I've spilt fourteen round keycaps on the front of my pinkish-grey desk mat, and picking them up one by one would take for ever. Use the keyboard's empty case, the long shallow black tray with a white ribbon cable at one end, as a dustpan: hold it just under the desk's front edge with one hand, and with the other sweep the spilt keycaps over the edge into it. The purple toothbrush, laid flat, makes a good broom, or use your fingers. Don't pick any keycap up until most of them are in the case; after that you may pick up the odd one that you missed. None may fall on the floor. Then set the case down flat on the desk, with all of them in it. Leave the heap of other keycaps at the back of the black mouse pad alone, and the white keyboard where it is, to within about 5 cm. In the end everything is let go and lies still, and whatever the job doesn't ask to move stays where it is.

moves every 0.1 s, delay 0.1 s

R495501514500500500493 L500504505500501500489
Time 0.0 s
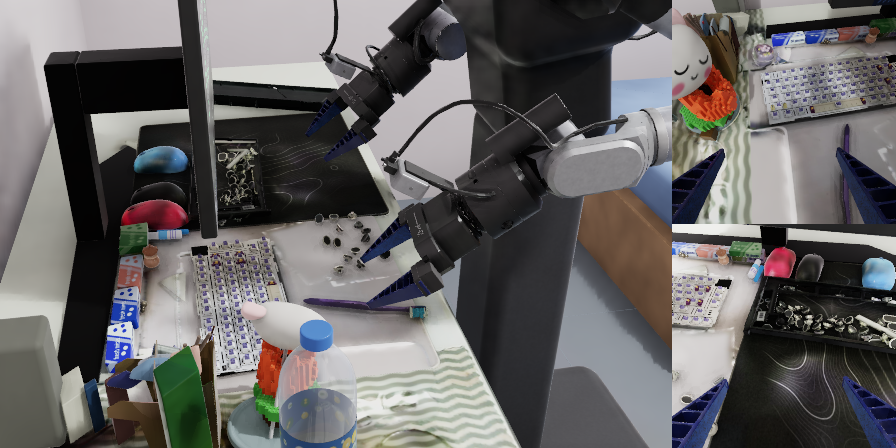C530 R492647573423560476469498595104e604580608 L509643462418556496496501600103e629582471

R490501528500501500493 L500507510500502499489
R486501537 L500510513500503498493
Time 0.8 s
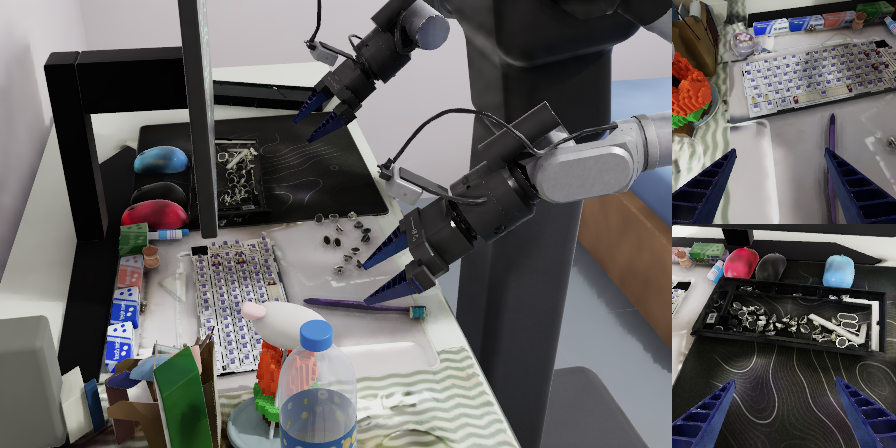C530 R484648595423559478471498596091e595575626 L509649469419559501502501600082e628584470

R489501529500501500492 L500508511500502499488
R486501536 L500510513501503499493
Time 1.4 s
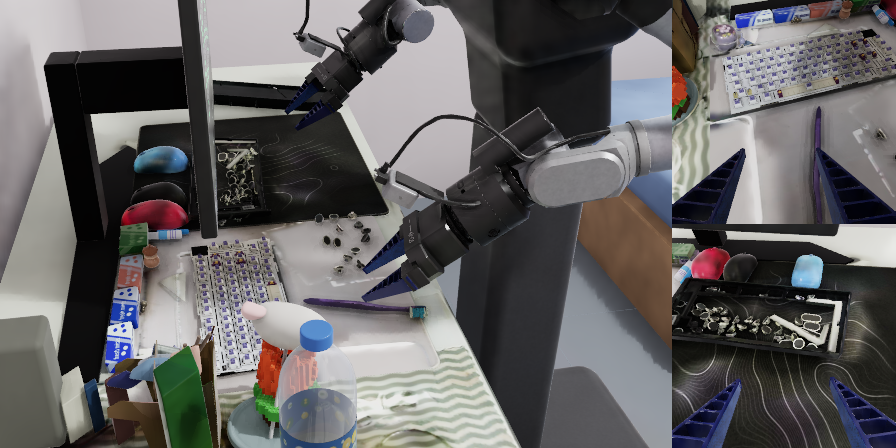C530 R478649612422560479473499596077e586567638 L510654475420560505506500600060e626586470

R491501524 L499506509e497503494
R491501524500501499493 L499506508500502499488e496504493
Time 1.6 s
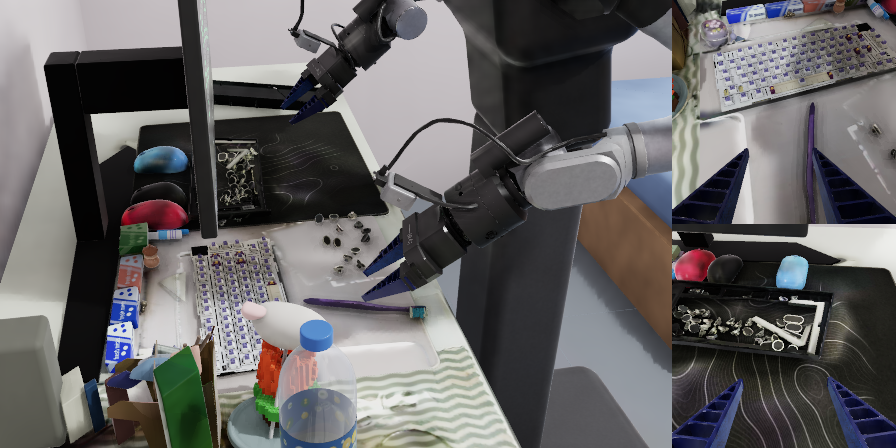C530 R476649617422560480474498596077e582564641 L509655477421561506507500600059e626587470

R489502529499502499493 L500508511500503499488
R487502536 L501510513500503498494
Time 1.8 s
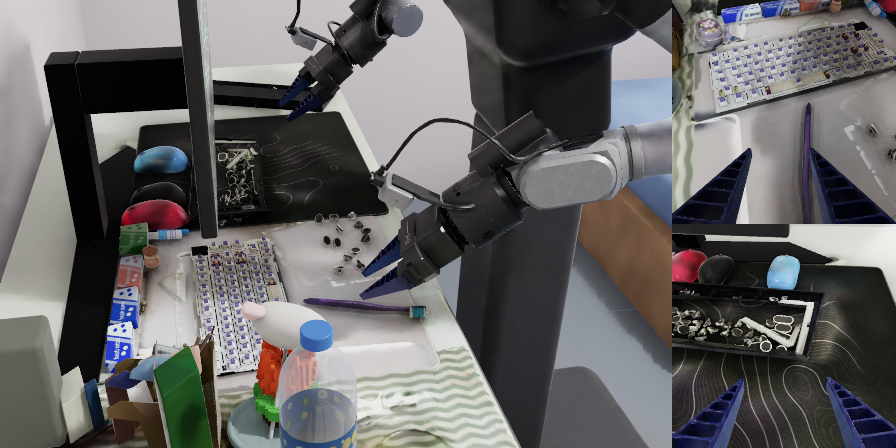C530 R474649623422560480475500597071e578561644 L509657479421561507509501600049e625587469

R493503523 L500506509
R492503523501501500493 L499506508501501499488
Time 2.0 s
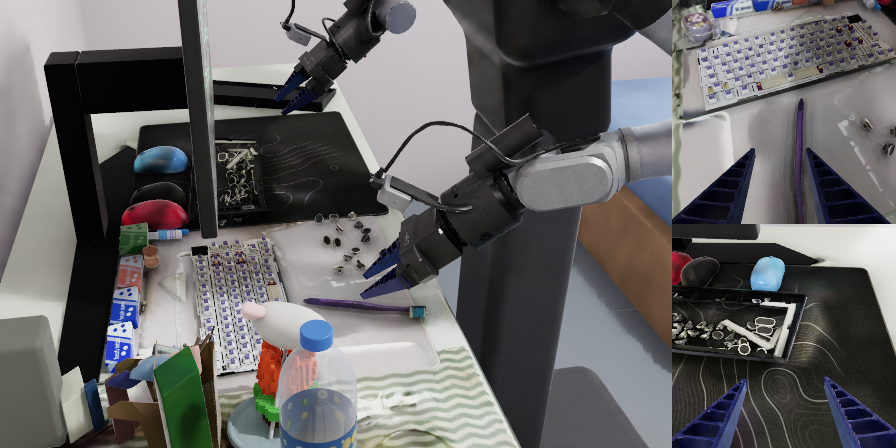C530 R472649629422560481475499597070e573558647 L509658481422562508511500599048e624588469

R490503529499501500493 L500509510501502499488
R487502536 L500510513500503499493
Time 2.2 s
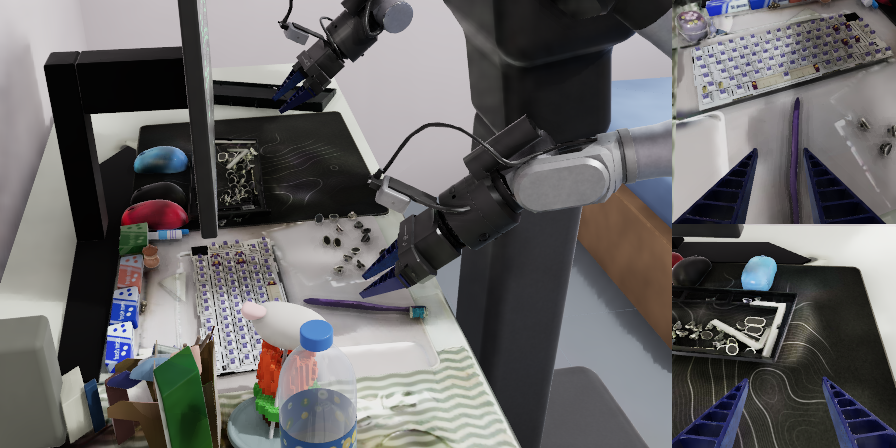C530 R470649634422559481476500597064e568555649 L510660483423563510512500599038e624589469

R493503524 L500506509
R493504524501501499493 L500502504e498502493
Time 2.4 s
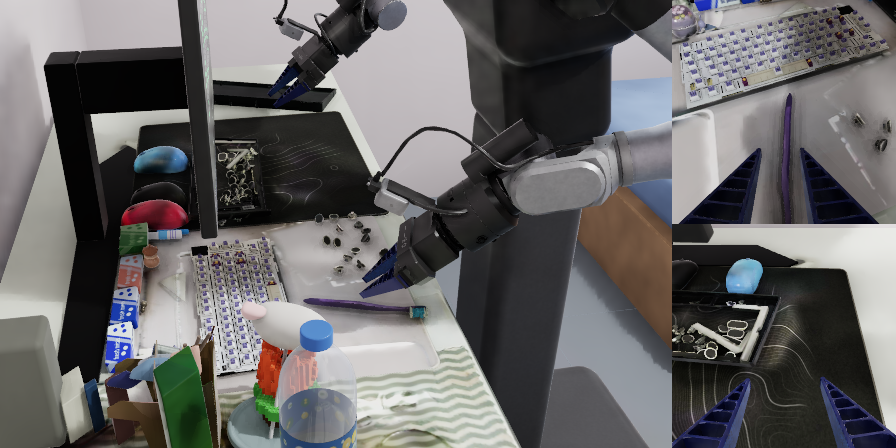C530 R468650640422560481476500597064e562552650 L510661485423563511514500599037e623589469

R490505529500502499493 Le498501491
R486504536
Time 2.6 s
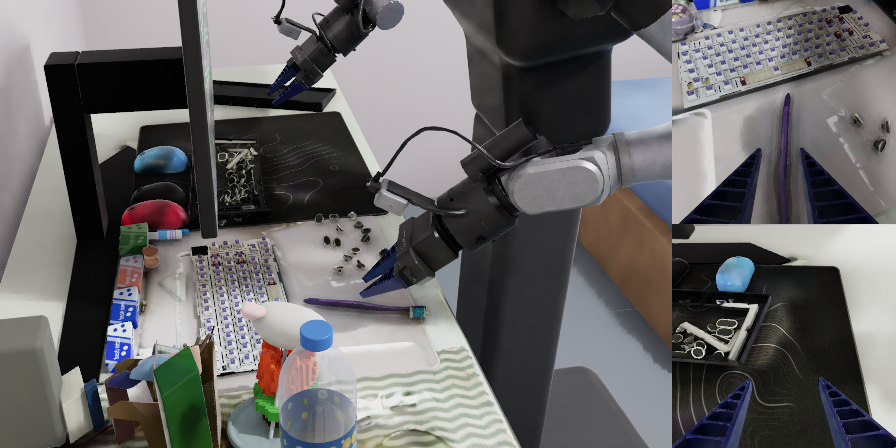C530 R466651645422560482478501597058e558551651 L510661485423563510513500599037e623590468

R492503523
R492504524501505495494
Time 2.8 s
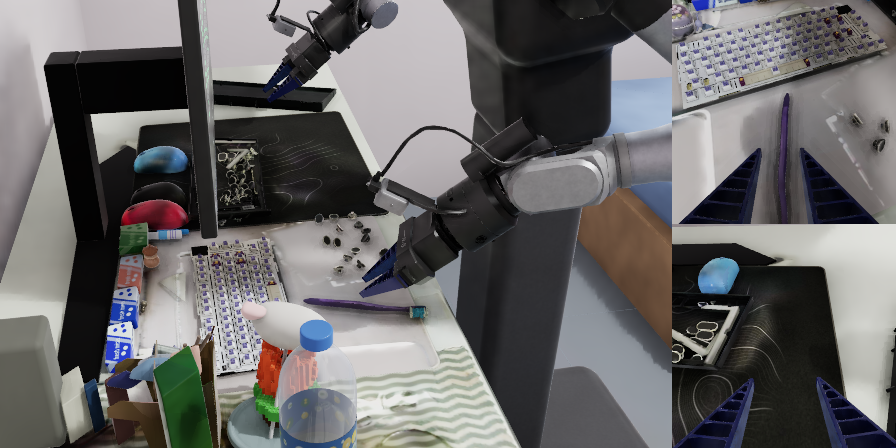C530 R464651651422560482478500597057e553550651 L510661485423563511514500599037e623590468

R490506529500510490494
R489502526501509492500
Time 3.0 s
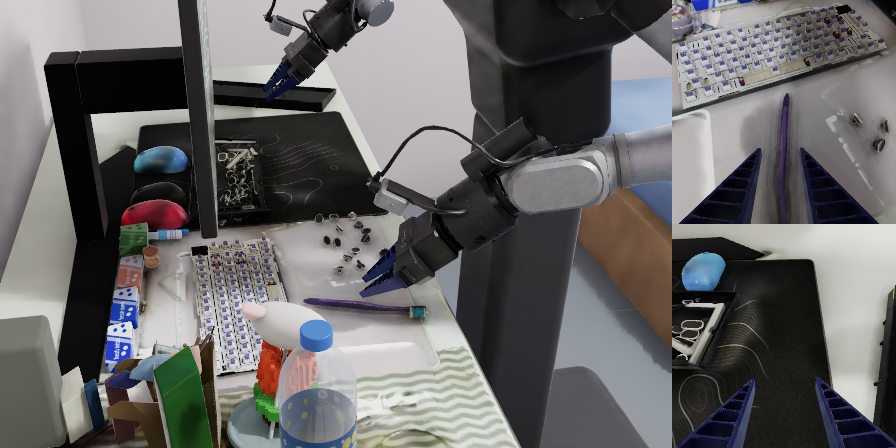C530 R462653656426566488486502599052e549548651 L510661485423563511514500599037e623590468

R490503526501508492494
R490507531501510490494
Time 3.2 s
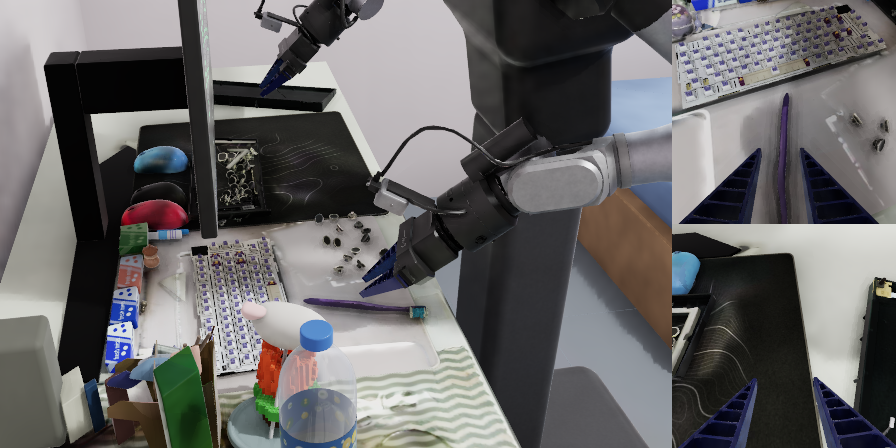C530 R461654661429570492492504600049e543546651 L510661485423563511514500599037e623590468

R489503528502508492500
R490504526501508492494 Le498501493
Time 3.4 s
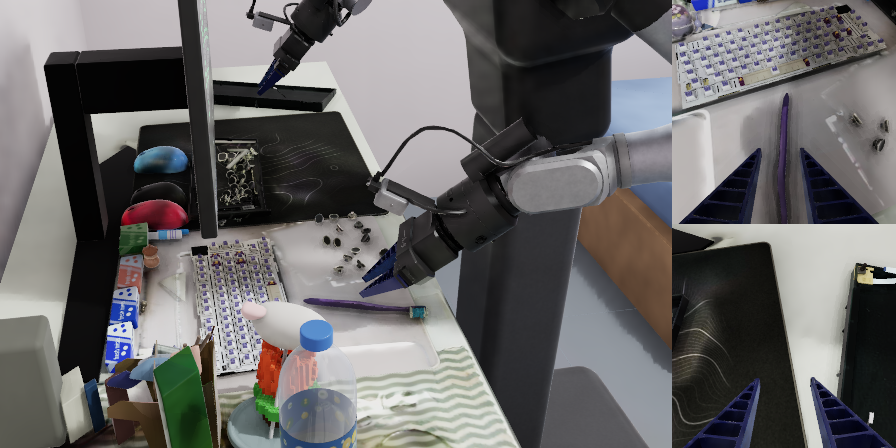C530 R458655667433574497499503600046e537545650 L510661485423563511514500599037e623590467

R491505528501509491495 Le498501493
R489502527502507492500
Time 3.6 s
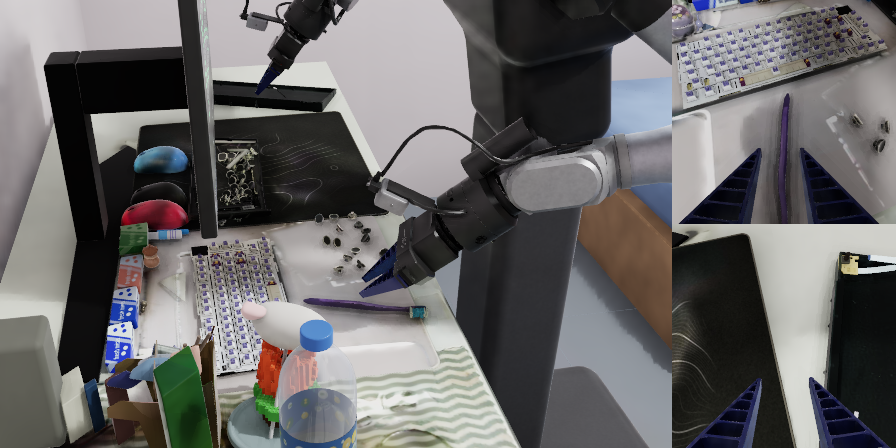C530 R457657672439579501507503600042e532545648 L509661485423563511514500599037e622590466

R493501516502503496500
R494502512501503497494
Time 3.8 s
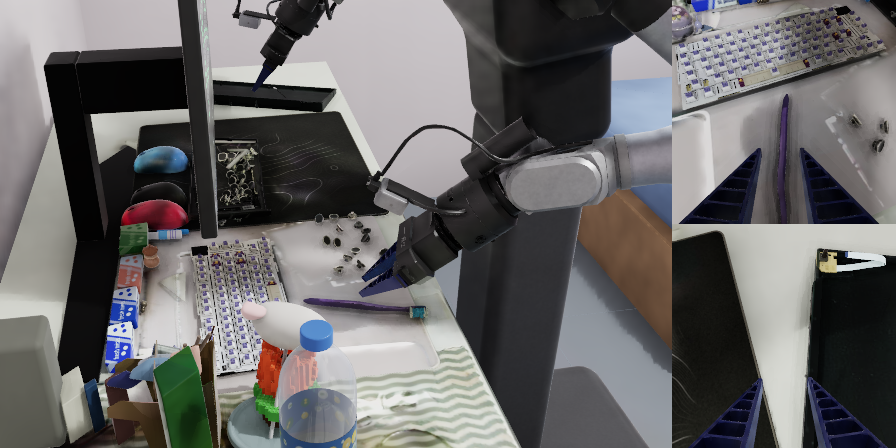C530 R455656676442581504509502600042e528546647 L509661485423563511514500599037e622590466

R496503513500505496494
R493501513501503496500
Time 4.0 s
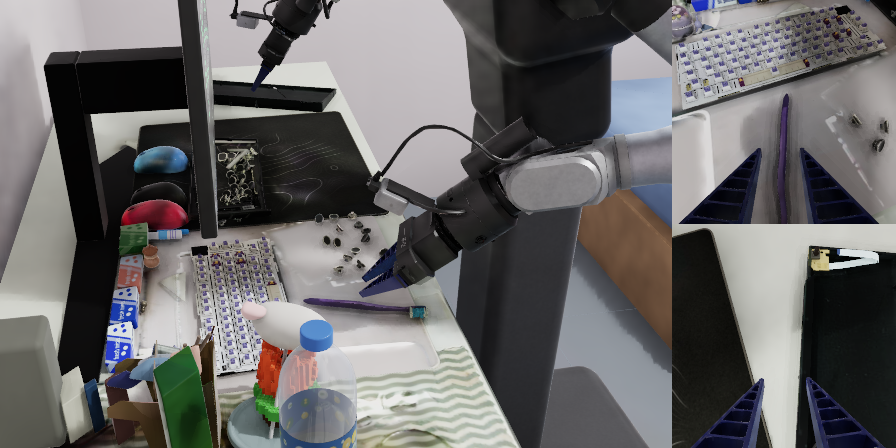C530 R455658679444583506514502599037e525547646 L510661485423563511514500599037e622590466

R495501511501503497500
R496501509501502498500
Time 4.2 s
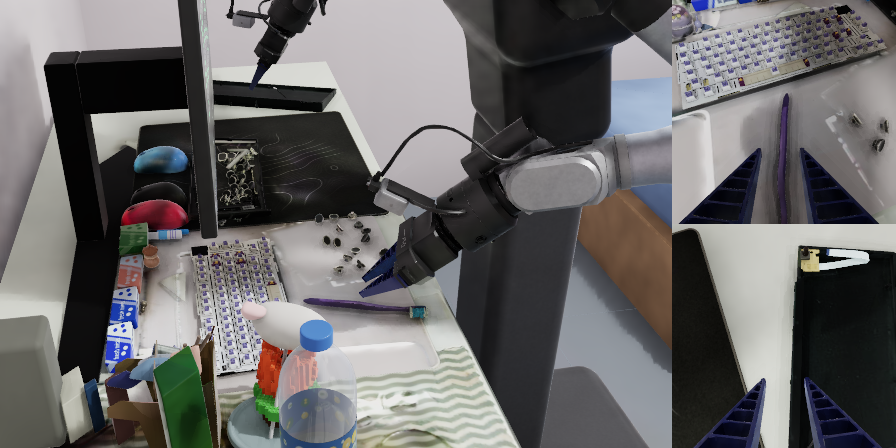C530 R454658681447584508516501599036e523548644 L510661485423563511514500599037e622590466

R498501507501502498500
R498501506500502498500
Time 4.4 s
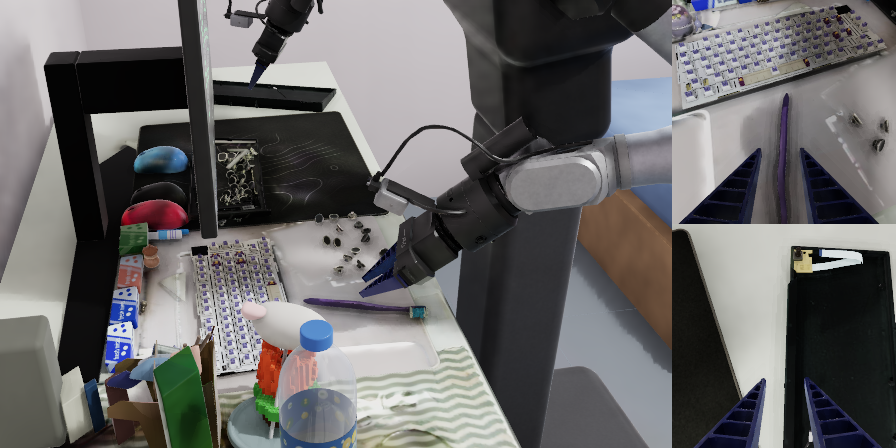C530 R454658682448585509517500598036e521549643 L510661485423563511514500599037e622590466

R497500505500501498500
R497500506500502498500
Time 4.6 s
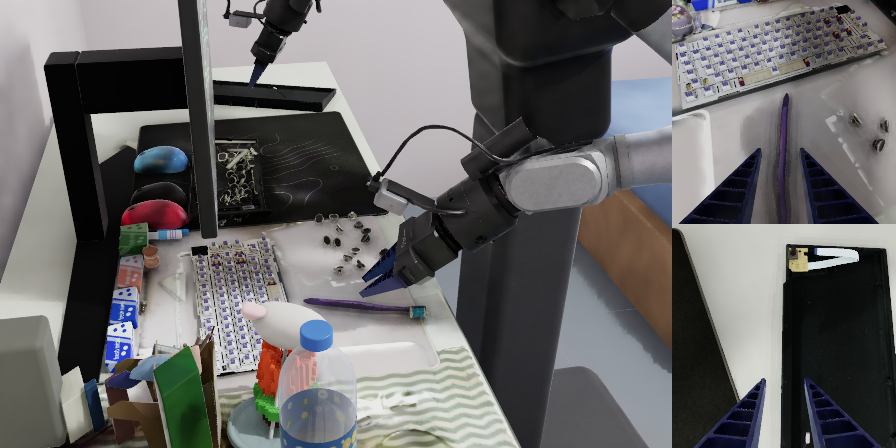C530 R453659683450586509518500598036e520550643 L510661485423563511514500599037e622590466

R497500505 Le498501494
R498500504 Le498501494
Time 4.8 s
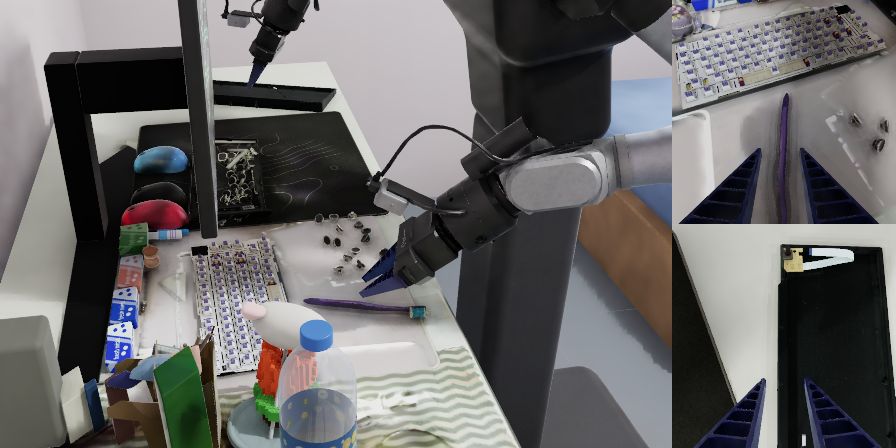C530 R453659684450586509519501598036e519551642 L510661485423563511514500599037e622590465

R499500502
hold
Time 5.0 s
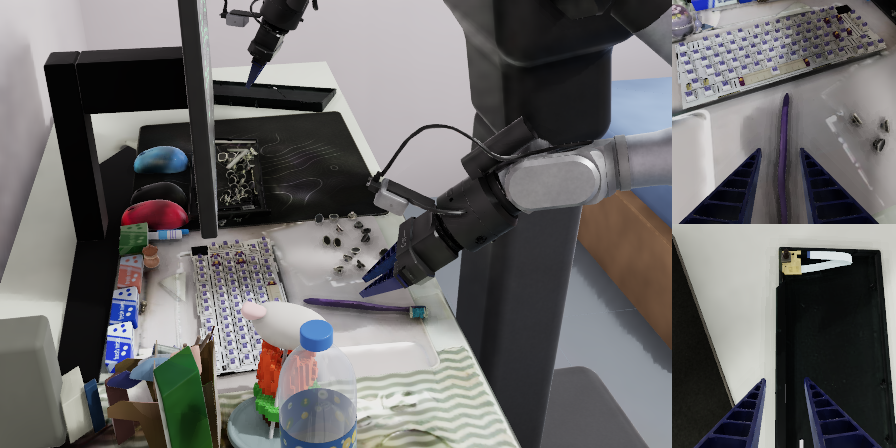C530 R452658685450586510519500598036e519551642 L510661485423563511514500599037e622590464

hold
hold
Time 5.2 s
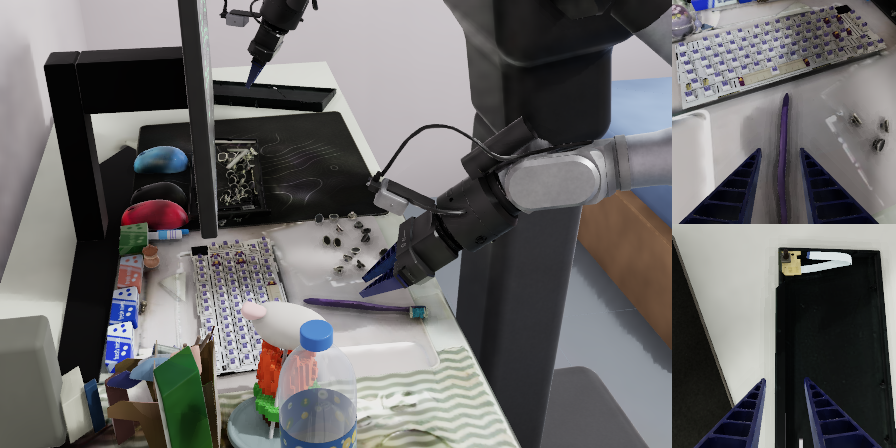C530 R452658685450586510519500598036e519551642 L510661485423563511514500599037e622590464

R506509497500501499500 L500508501500503500500
R511517494501502499500 L500516501500506500500
R510522492 L500516500500504500500
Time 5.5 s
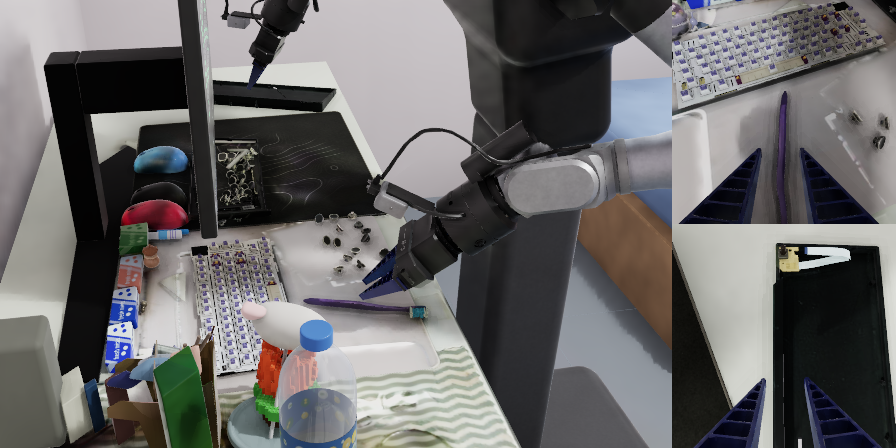C530 R455662684451586511521499598036e519552642 L510664485424563514518500598037e621590461

R507521493 L499513500
R503518498 L499511501
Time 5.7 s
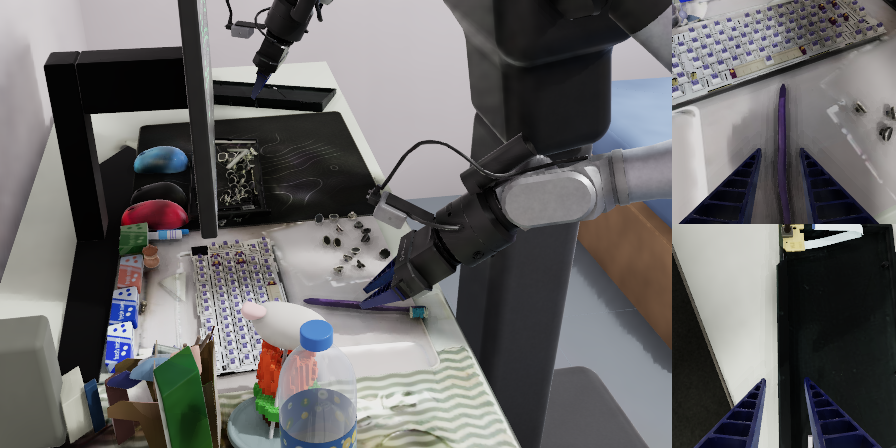C530 R456666682451587511521500598036e519555641 L510667485424563515519500598037e619591460

R501516501 L499511501
R499508501500501500464 L499506500500499500464
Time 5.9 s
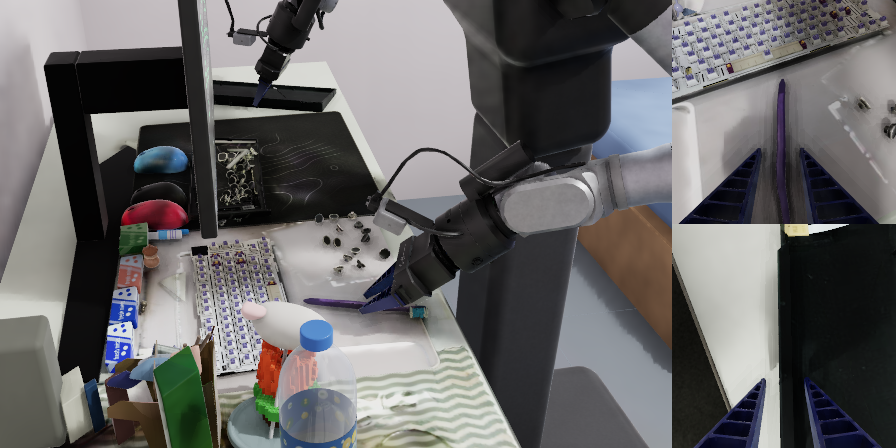C530 R456670682451587511521499598036e519557641 L510670485424563515519500598037e619592461

R500502501500501500464 L499502500500499500464
R500500500500500500478 L500500500500500500478
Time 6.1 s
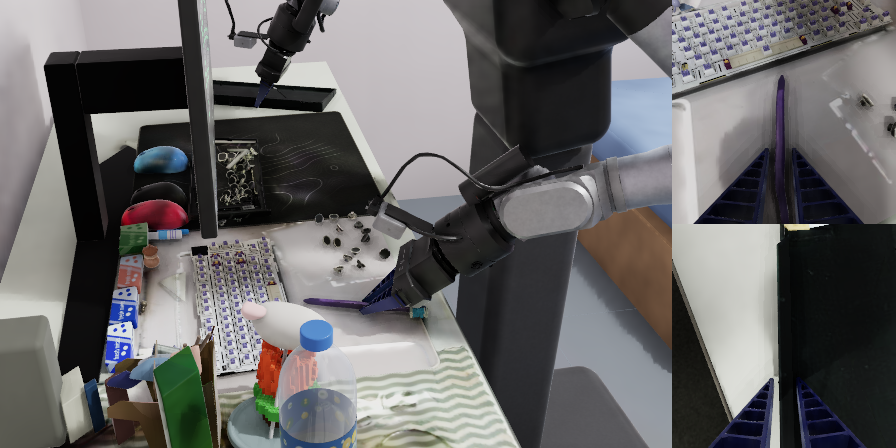C530 R456669683451587511522499598012e519558641 L510670486424563514519500598009e619592461

R500500500500500500489 L500500500500500500492
R500500499500500500489 L500500500500500500493
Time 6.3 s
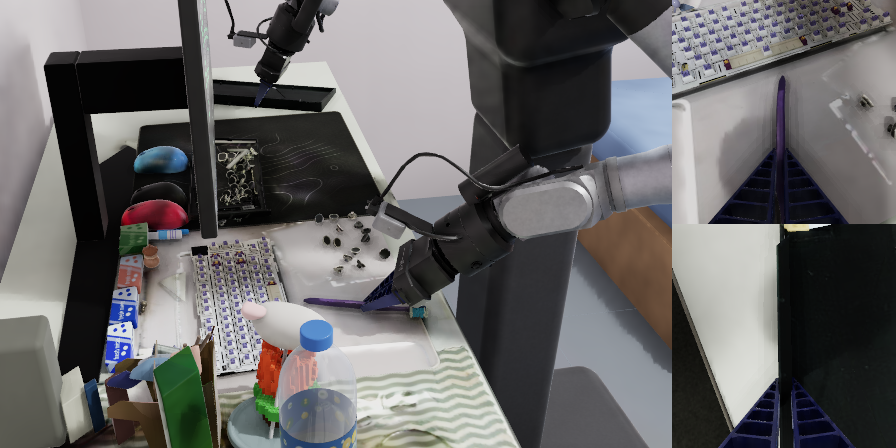C530 R456669682451587511522499598012e519558640 L510670486424563514519500598009e619592461

R500500500500500500489 L500500500500500500493
hold
